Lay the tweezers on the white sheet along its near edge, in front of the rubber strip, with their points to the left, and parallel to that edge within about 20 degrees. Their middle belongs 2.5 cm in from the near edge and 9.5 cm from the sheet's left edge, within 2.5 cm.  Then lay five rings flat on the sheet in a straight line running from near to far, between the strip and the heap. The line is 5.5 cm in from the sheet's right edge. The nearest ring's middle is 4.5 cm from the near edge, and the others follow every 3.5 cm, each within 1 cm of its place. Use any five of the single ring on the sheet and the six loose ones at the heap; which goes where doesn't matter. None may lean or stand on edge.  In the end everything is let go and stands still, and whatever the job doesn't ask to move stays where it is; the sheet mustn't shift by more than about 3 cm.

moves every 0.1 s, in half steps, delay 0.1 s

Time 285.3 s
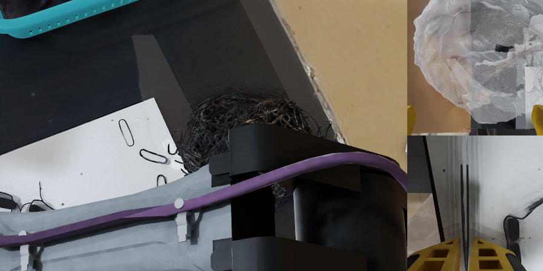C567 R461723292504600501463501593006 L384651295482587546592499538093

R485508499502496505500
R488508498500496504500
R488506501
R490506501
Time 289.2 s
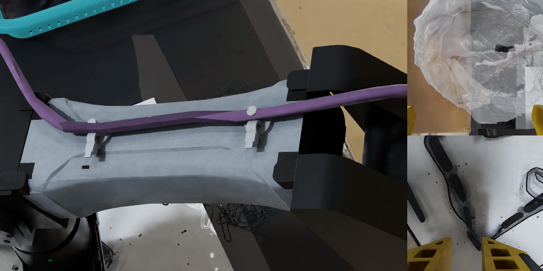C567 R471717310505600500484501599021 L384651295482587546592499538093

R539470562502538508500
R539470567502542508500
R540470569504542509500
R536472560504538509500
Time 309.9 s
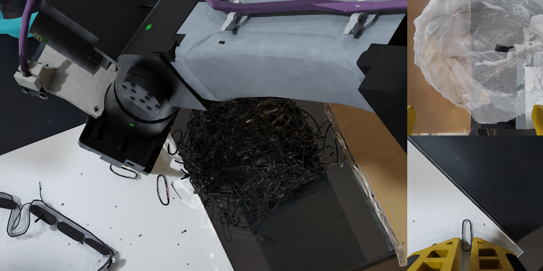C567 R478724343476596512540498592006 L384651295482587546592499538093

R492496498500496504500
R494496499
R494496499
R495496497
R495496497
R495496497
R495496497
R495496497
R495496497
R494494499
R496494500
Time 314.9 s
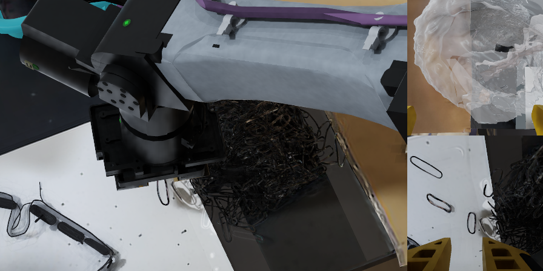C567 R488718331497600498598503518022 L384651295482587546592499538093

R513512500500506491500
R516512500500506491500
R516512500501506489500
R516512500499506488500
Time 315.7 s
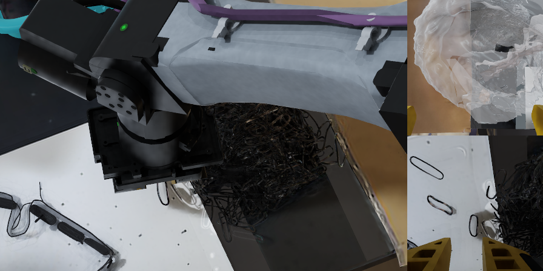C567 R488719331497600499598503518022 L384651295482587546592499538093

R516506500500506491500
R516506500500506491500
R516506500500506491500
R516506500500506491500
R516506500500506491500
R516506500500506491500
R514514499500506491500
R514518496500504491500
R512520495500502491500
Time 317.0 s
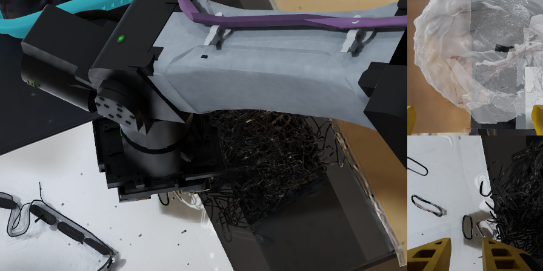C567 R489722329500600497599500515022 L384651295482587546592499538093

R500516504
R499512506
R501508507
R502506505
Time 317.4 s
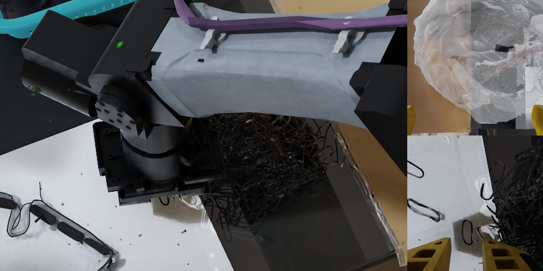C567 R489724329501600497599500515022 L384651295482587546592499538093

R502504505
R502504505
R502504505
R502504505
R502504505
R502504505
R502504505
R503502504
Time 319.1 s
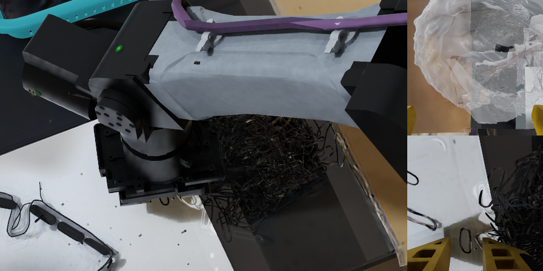C567 R489725330501600498599499515022 L384651295482587546592499538093

R500504500500500500495
R500504500500500500495
R500502500500500500492
R500504500500500500492
R501504498500500500493
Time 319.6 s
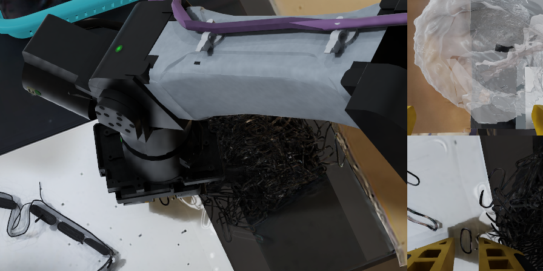C567 R489725330501600498599499515014 L384651295482587546592499538093

R501504498500500500495
R501502498500500500495
R501504498500500500495
R501504498500500500495
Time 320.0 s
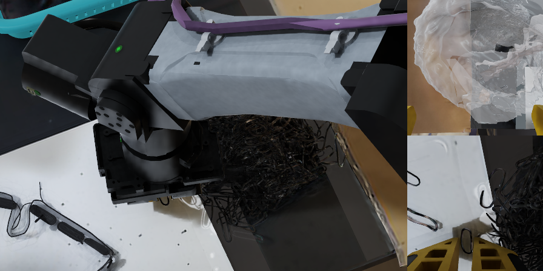C567 R489725330501600499599499515008 L384651295482587546592499538093

R501504498500500500506
R501480498
R503460499
R503450495500486500500
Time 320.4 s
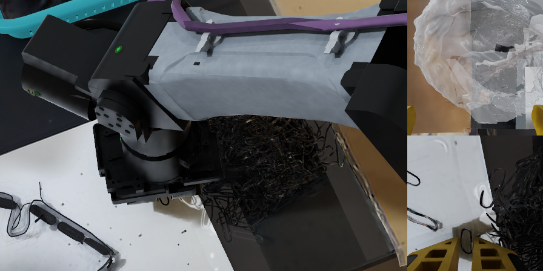C567 R489725330501600499599499515008 L384651295482587546592499538093

R502440492500472500500
R500438491499458502500
R500438491501448503500
R500440491501442503500
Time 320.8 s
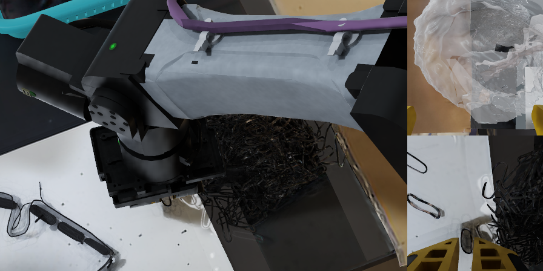C567 R489723329503600498598497522008 L384651295482587546592499538093

R499442488500440504500
R500444487502440505500
R501444485502440505500
R501448482502438505500
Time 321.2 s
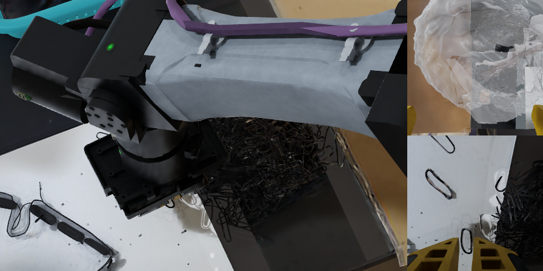C567 R489720327504600498588498548008 L384651295482587546592499538093

R502452483502438505500
R503458481500438504500
R504460480500440504500
R507466479501440503500
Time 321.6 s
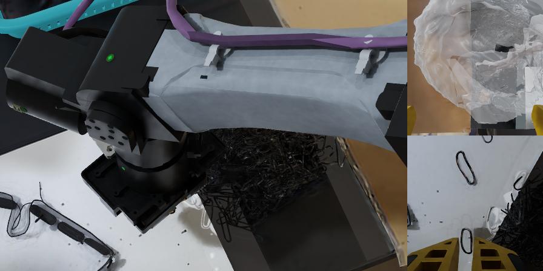C567 R489718324503600499572499569008 L384651295482587546592499538093

R508470477501438503500
R511480479501440503500
R513490480499442502500
R503502486500456504500
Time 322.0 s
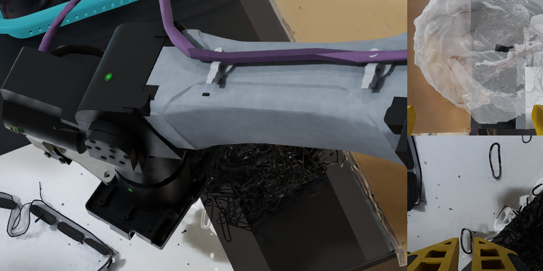C567 R489717321503600499554499584008 L384651295482587546592499538093

R491506491501470507500
R481506494501482510500
R480500498501488510500
R482504499501490507500
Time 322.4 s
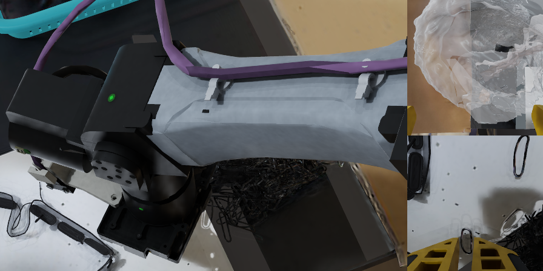C567 R490720319504600499541499591008 L384651295482587546592499538093

R487508500500492504500
R488512498500492504500
R488514496499494502500
R488514496499494502500
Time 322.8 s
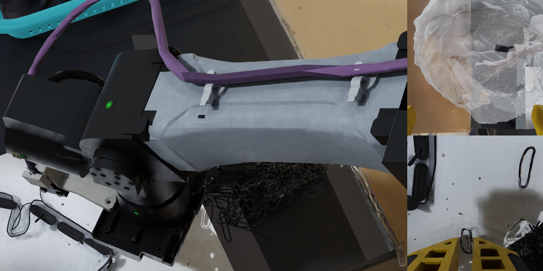C567 R489722319502600500540499592008 L384651295482587546592499538093

R488514498499494502500
R489508499
R492502498
R494500499
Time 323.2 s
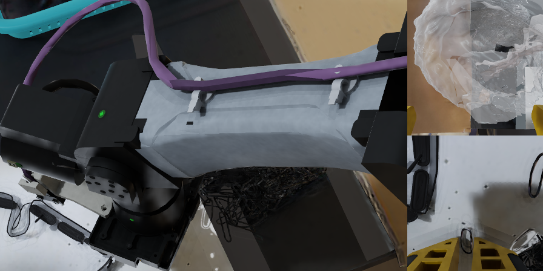C567 R488724318503600500539499592008 L384651295482587546592499538093

R496498500
hold
hold
R498498499499496502514
R498498499499496502511
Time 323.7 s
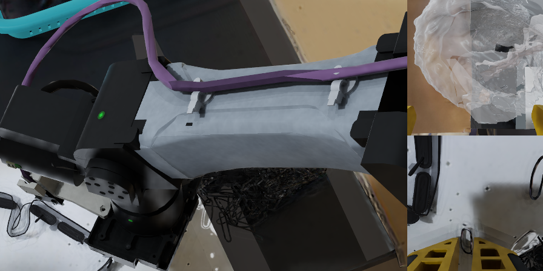C567 R487724318502600500539499592011 L384651295482587546592499538093

R498498499499496502506
hold
hold
hold
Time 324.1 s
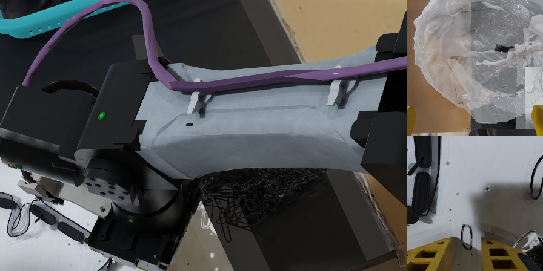C567 R487724318502600500539499592019 L384651295482587546592499538093

R498476499
R498454499
R512432502499500502495
R528414504499500502495
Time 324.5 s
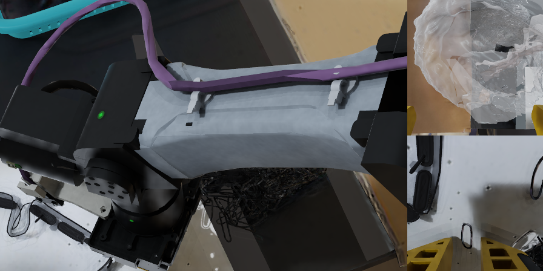C567 R488723318503600500537499593018 L384651295482587546592499538093

R555414507
R576424511
R580444512
R595468508496498495500
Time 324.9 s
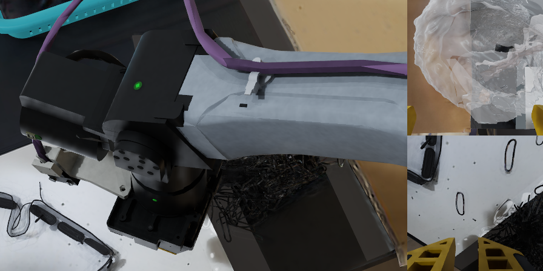C567 R493713320499600501537499593015 L384651295482587546592499538093

R599482506496496495500
R588484505
R575492504
R563500502
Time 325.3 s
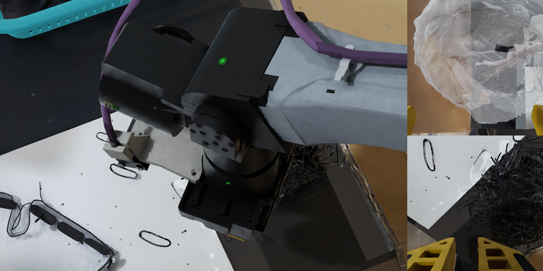C567 R506712322501600500537499593015 L384651295482587546592499538093

R547504501
R518510501
R493512501502498505500
R487516500503500506500
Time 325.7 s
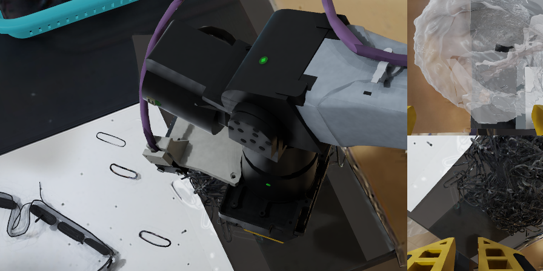C567 R514715321504600499536500593015 L384651295482587546592499538093

R487512502502500505500
R487514500
R487514500
R488518498
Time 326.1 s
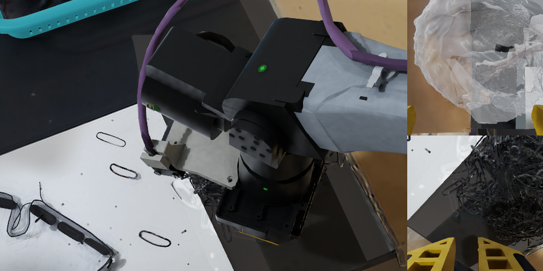C567 R512717322502600500535499594015 L384651295482587546592499538093

R490516497
R490516497
R489514499
R489510499
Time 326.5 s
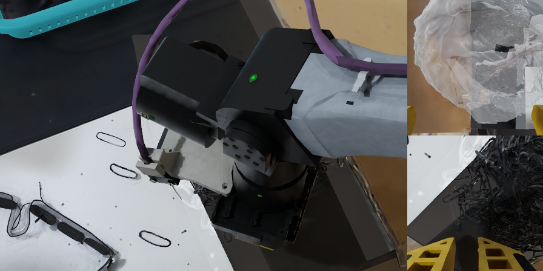C567 R511720321502600500534499594015 L384651295482587546592499538093

R492506498
R495502497
hold
hold
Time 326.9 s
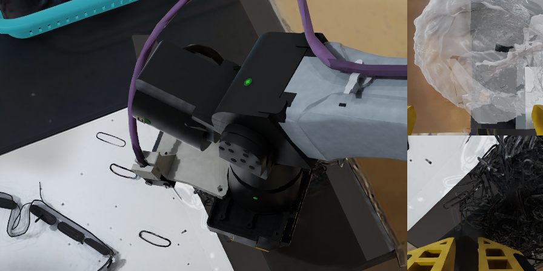C567 R511720321502600500533499594015 L384651295482587546592499538093

hold
R496508495
R493512496
R493514496
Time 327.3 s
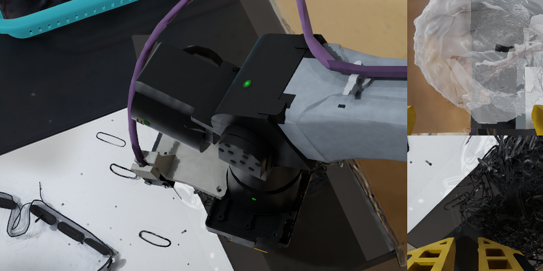C567 R510721321501600500534499594015 L384651295482587546592499538093

R492514498
R490514497
R492514498
R495514497
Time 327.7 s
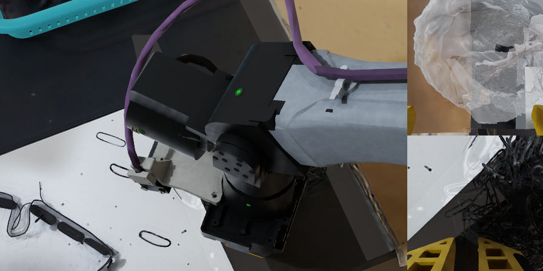C567 R509723321502600500535499594015 L384651295482587546592499538093

R496512498
R496508498
R498504499
R498504499
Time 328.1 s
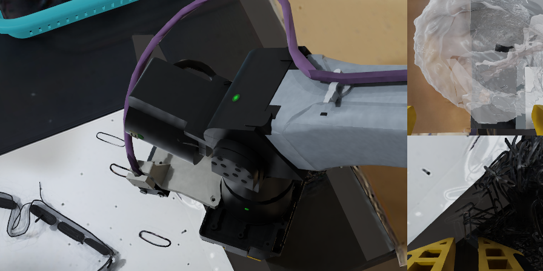C567 R509725321502600500535499594015 L384651295482587546592499538093

R498504499
R498504499
R498504499
R498502499
hold
R498494499
R498484499
R500482500500516500500
R503478499500532500500
R504476500500546500500
R507472499500552500500
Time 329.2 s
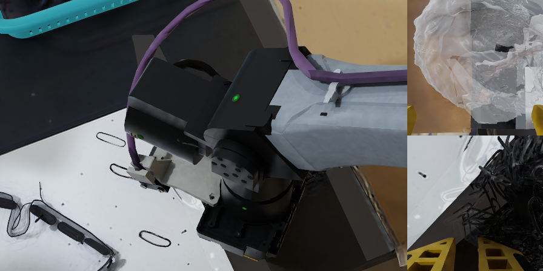C567 R509725321502600500542499591015 L384651295482587546592499538093

R508472498500556500500
R511470497499558502500
R509472496498560499500
R506476497498560499500
